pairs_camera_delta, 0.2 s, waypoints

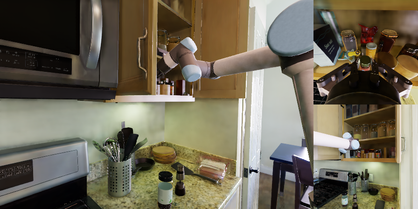R -49 -147 867, -69 43 58, 63 -2 78, 36. Camera 494, 2 -100 -4

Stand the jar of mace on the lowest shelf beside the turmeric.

position x=-7 y=+3 z=+7 rotation rx=-0.2 ry=+0.0 rz=-0.1 grip=-36
